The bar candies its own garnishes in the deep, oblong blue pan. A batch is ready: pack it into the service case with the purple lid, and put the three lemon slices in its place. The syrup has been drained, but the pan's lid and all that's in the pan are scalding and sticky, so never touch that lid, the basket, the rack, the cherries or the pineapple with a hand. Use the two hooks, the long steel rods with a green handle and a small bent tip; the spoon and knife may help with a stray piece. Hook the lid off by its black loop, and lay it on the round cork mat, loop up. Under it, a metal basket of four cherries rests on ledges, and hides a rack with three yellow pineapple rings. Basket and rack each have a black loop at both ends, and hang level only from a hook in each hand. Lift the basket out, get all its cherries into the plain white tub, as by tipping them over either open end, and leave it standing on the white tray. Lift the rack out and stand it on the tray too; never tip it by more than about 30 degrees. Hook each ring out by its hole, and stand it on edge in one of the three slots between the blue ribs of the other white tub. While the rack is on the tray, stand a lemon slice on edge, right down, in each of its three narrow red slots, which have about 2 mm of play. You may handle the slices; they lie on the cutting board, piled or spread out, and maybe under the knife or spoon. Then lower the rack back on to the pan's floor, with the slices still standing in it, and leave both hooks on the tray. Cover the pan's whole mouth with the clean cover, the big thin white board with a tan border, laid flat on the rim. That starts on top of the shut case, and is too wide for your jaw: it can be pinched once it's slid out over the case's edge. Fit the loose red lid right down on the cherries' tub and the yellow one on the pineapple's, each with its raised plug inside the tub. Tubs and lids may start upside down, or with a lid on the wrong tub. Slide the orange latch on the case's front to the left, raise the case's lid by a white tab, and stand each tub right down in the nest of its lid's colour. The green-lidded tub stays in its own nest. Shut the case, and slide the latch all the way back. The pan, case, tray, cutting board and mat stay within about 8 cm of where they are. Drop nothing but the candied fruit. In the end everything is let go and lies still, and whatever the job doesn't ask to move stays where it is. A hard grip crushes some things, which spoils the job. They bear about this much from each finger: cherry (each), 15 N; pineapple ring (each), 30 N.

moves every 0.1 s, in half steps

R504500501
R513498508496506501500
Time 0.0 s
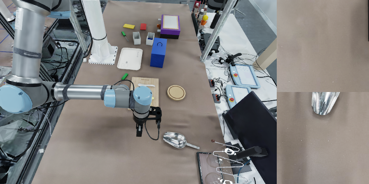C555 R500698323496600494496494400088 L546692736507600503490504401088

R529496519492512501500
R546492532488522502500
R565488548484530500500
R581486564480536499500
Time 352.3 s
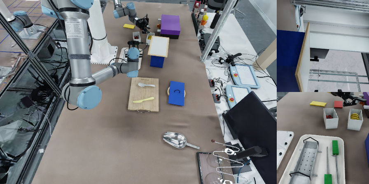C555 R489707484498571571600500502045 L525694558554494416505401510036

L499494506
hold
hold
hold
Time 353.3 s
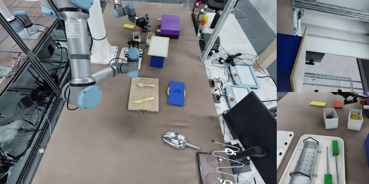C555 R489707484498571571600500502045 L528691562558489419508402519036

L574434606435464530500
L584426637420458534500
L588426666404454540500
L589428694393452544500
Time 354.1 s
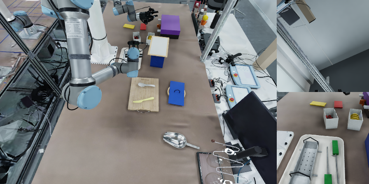C555 R489707484498571571600500502045 L548676605589466469513455588036

L537518759358454540500
L521540749359454536500
L507558735365456533500
L495572712373458528500
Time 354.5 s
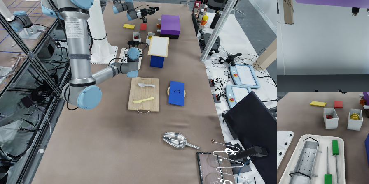C555 R489707484498571571600500502045 L552679636596474506497512599036

L483580688382460525500
L476582658394464521500
L474576628409468517500
L474566598427474515500
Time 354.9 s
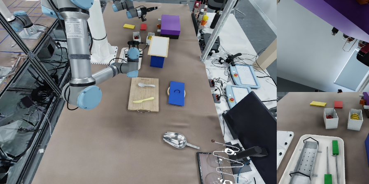C555 R489707484498571571600500502045 L549688656595492529480554582036

L480550569449482510500
L485532542467488506500
L491518523482494504500
L496510513490496501500
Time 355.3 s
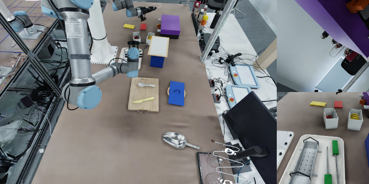C555 R489707484498571571600500502045 L547693663593500536473566570036

L499504506
hold
hold
hold
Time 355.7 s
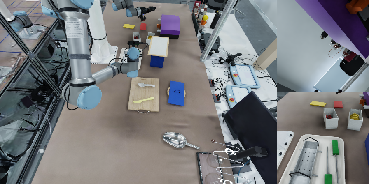C555 R489707484498571571600500502045 L547694663593501536473567569036

hold
L499502504498498502500
L494512515488496503500
L486526530474490505500
L476546547457484509500
L464566563439476512500
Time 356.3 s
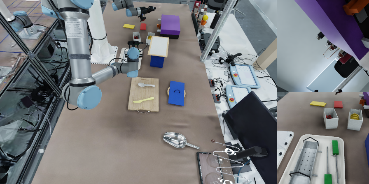C555 R489707484498571571600500502045 L546695665592505538470571564036

L449588573423466516500
L433606577410458519500
L415622573398450523500
L395632566390444526500
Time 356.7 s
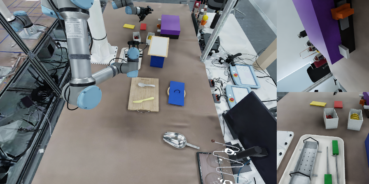C555 R489707484498571571600500502045 L539708676583529547455586526036

L375638550385438531500
L357638530383432535500
L338630508384428539500
L325616486387424545500
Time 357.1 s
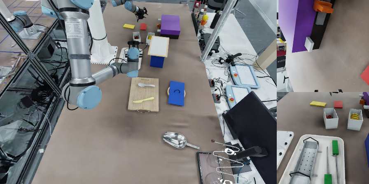C555 R489707484498571571600500502045 L523725681564563545445578470036

L312598467393422548500
L306576452400424553500
L305552442410426556500
L309528437420432556500
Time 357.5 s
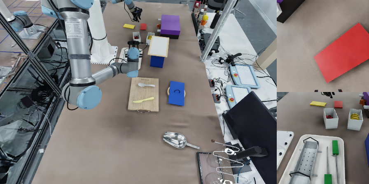C555 R489707484498571571600500502045 L503735677539587530448548430036

L319506436432438555500
L335490440444446551500
L356480448454456548500
L382476458465466539500
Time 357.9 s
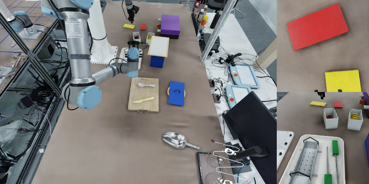C555 R489707484498571571600500502045 L480736669510599509463512408036

L413478469475476529500
L445484481484484520500
L468490490491492511500
L483494494495496507500
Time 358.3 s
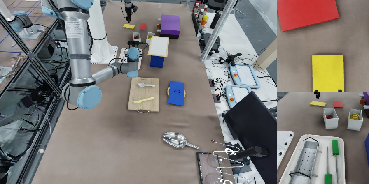C555 R489707484498571571600500502045 L472734666500600501470501405036

L492496499
L496498501
hold
hold
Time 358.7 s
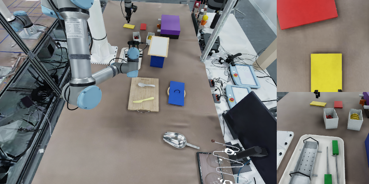C555 R489707484498571571600500502045 L471734665499600500471499404036

hold
L500512502502500500540
L500524502502500500540
L500534502502500500540
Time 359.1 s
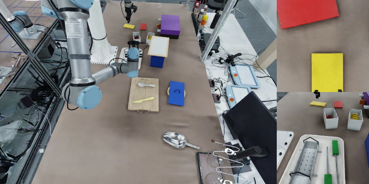C555 R489707484498571571600500502045 L471734666499600500471500404036

L500540498500500500540
L500540498500500500539
L499538496500500500524
L499536496500500500511
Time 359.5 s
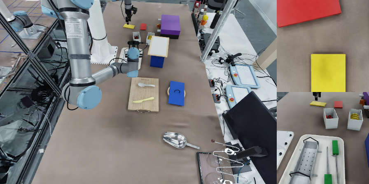C555 R489707484498571571600500502045 L471739666499600500471500404080

L499532496500500500512
L499530496
L499526496
L499522496
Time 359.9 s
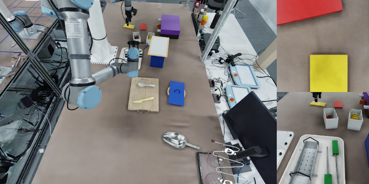C555 R489707484498571571600500502045 L471743666499600501471500404087

L499520496
L499518496
L499518496
L499516496
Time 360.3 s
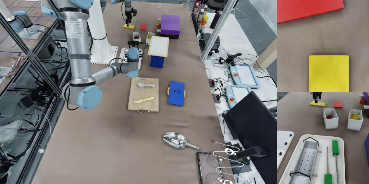C555 R489707484498571571600500502045 L471745666499600501471500404087

L499516496
L499514496
L500514498
L500512498
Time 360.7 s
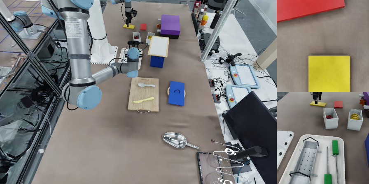C555 R489707484498571571600500502045 L471746666499600501471500404087

L499512496
L499510496
L499510496
L499510496
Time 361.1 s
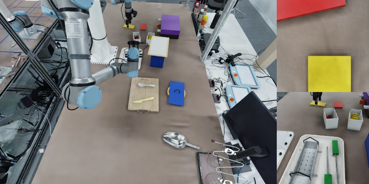C555 R489707484498571571600500502045 L471748666499600501471500404087

L499510496
L499510496
L499510496
L499510496
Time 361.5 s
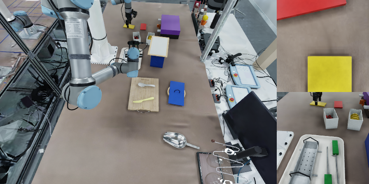C555 R489707484498571571600500502045 L471748666499600501471500404087

L499510496
L499508496
L499506496
L499504496
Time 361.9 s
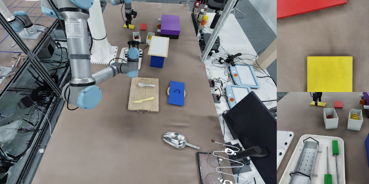C555 R489707484498571571600500502045 L471749666499600501471500404087

L499502496
hold
hold
hold
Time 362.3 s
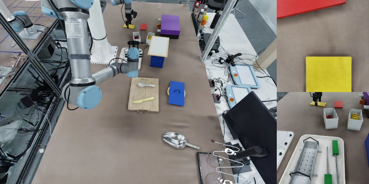C555 R489707484498571571600500502045 L471750665499600500471500404087

hold
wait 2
L502500502500500500460
L500500500500500500460
L502500500500500500460
